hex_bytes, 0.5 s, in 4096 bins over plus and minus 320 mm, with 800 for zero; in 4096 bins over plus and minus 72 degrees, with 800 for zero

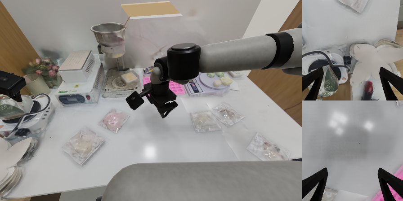R 25 351 296, 0 100 1, -52 -1 86, 77. L -379 243 196, 0 100 -1, -2 -1 -100, 88. Base. Camera 427, 0 72 69, 100 0 0

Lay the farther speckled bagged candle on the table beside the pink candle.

4EA66E7ED8127FC8D01BA80080080080080080002E800800800
